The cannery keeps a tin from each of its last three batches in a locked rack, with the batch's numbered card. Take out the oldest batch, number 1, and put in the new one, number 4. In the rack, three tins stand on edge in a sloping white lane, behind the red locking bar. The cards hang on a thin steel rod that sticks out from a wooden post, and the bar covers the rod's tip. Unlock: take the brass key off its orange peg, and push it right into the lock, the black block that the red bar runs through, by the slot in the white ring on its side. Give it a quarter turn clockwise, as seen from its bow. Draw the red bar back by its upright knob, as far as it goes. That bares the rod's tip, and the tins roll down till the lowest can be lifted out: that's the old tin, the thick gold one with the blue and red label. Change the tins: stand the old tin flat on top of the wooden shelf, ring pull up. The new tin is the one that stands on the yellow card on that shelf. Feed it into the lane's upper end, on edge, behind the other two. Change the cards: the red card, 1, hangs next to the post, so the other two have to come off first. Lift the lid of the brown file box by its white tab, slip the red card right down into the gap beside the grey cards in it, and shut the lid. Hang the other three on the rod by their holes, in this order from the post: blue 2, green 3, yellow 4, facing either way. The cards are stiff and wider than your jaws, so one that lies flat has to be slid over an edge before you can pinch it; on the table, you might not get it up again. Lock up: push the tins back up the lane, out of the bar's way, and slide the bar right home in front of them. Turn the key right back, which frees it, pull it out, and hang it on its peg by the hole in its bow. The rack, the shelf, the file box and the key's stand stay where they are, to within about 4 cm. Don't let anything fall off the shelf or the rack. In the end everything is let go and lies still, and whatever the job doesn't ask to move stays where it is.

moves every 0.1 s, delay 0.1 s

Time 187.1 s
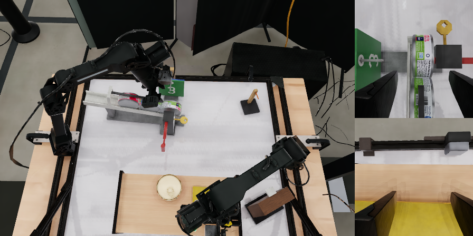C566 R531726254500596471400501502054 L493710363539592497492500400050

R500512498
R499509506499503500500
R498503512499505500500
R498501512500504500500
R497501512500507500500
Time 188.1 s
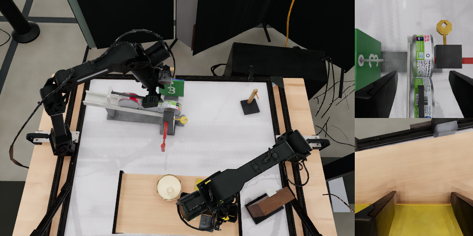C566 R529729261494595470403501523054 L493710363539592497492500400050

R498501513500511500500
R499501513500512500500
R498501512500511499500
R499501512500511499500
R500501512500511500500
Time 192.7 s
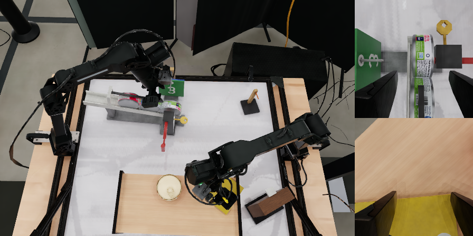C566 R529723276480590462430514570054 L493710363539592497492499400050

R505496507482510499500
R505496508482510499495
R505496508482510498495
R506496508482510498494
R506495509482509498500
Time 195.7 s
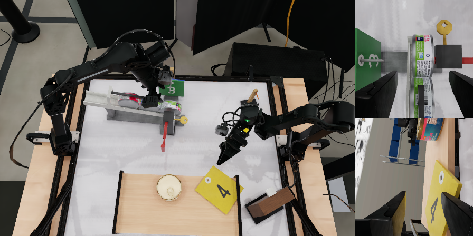C566 R543719302442505418493599511033 L493710363539592497492499400050

R502503503496500498500
R502503503497500498500
R502503503497501498500
R503504503497501497500
R502503503497500497500
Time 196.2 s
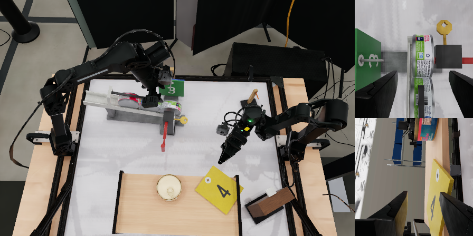C566 R544721304441502419497600505032 L493710363539592497492499400050

R502504503497500498500
R502504503496501498500
R502502502
hold
R501502501
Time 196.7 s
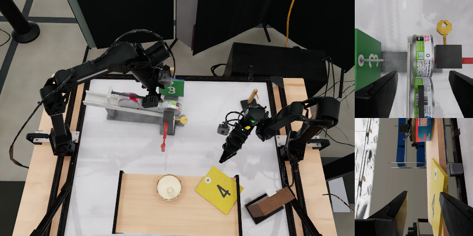C566 R545722305440500420500600499032 L493710363539592497492499400050

R500501500
hold
hold
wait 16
R499505497
R496509495
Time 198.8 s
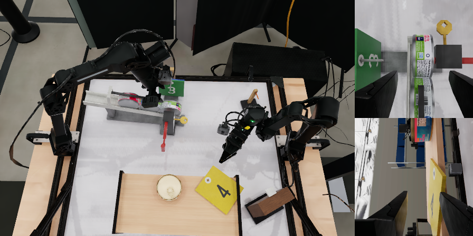C566 R545723305440500420501600499032 L493710363539592497492499400050

R496511494501500501500
R496510495
R497509495
R497507495501500501500
R498505497
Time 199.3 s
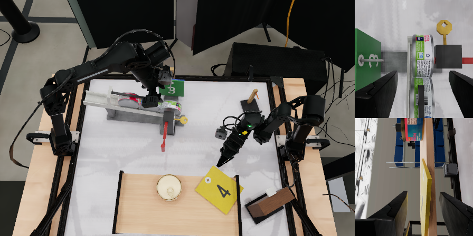C566 R543727302440500420500600501032 L493710363539592497492499400050

R497502496500500501492
R496500496500500501492
R496499495500500501495
R496500495
R496500496
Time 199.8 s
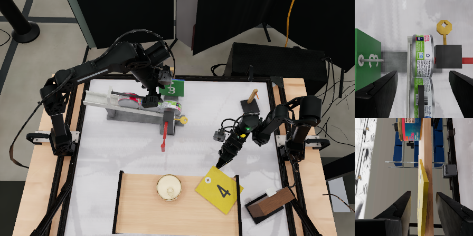C566 R542728300441501420499600502024 L493710363539592497492499400050

R497500496
R497500496
R497500496
R497499496
R497499496
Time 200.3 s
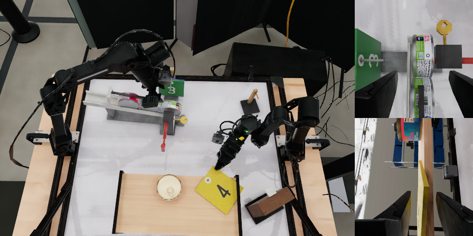C566 R540728298441501420499600502024 L493710363539592497492499400050

R497500497
R497500497
R497499496
R497499496
R497500497
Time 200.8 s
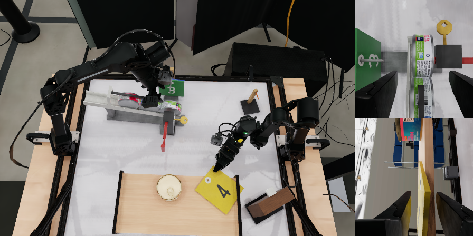C566 R539728296441501420499600502024 L493710363539592497492499400050

hold
hold
R500500501500500500476
R500500500500500500476
R500500500500500500488
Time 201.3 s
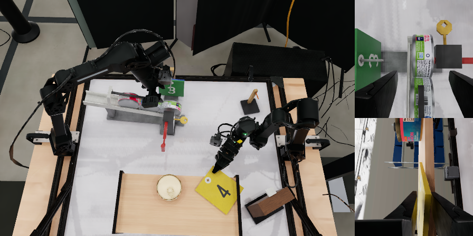C566 R538728296440501420499600502009 L493710363539592497492499400050

hold
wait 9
R496497503
R492494506
R489493508
R489493507
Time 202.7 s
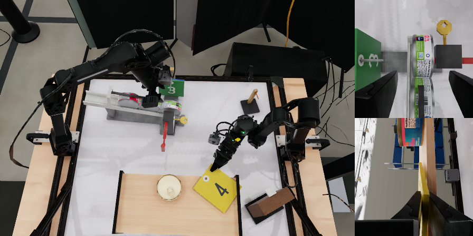C566 R536727297440501420499600502005 L493710363539592497492499400050

R492495505
R492496506
R490497508
R488498508
R488499509
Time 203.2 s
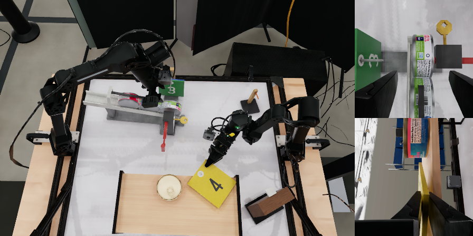C566 R531725301440501420499600502005 L493710363539592497492499400050

R489498508
R492495510501501502496
R495494511503503503496
R497494512503504503496
R497493513503504504496
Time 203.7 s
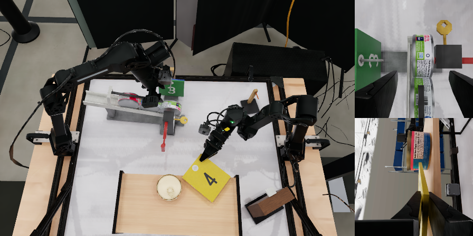C566 R527724306438501421497600504005 L493710363539592497492499400050

R498493513504504504496
R499492513504505504496
R500492513505505504496
R500493513504505504496
R502490517506507506496
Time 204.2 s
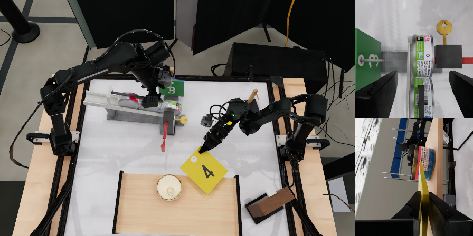C566 R526721312432502426491599511005 L493710363539592497492499400050

R503486522508509509496
R503484525509510509496
R503485525509511509496
R503488520507509507496
R503492516506507505496
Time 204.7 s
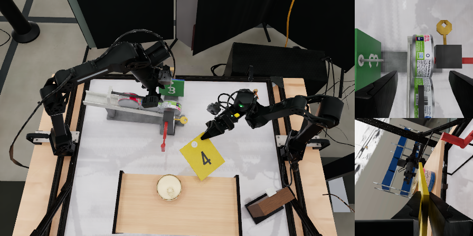C566 R527714324421501438480594526005 L493710363539592497492499400050

R502493513505505504496
R502493512505505504496
R502492512505505505496
R502492513506506505496
R502493513506506504496
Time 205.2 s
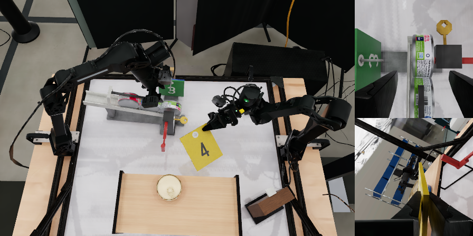C566 R528710330416500446476590537005 L493710363539592497492499400050

R502493513506506504496
R503494513506505504496
R503493513507505504496
R503493513507506504496
R502493513506506504496
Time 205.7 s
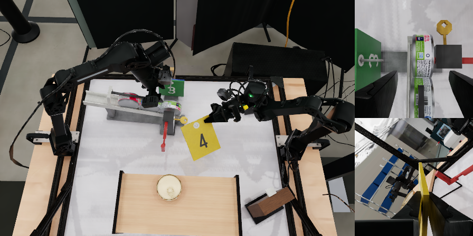C566 R529707337411499454474583549005 L493710363539592497492499400050

R502493513507506504496
R503493514507506504496
R503493514508506504496
R503494513507505503496
R503494513507506503496
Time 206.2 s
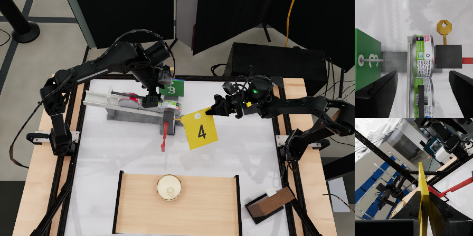C566 R530704344407498463475575561005 L493710363539592497492499400050

R503494513508506503496
R503494514508506503496
R502494513508506503496
R502494513508506503496
R503495514509506503496
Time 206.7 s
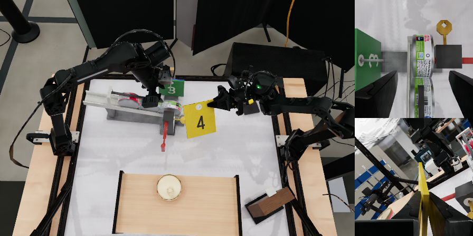C566 R532702350404498472478565573005 L493710363539592497492499400050

R503495514509506503496
R503495512508506503496
R503495512508506502496
R503495514509506502496
R503495514510506502496
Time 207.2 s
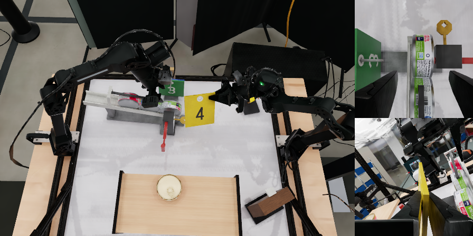C566 R533700357402497482483553583005 L493710363539592497492499400050

R503494514510507503496
R502495515510507503496
R502496514510507502496
R501497515510507502496
R500497515511507502496
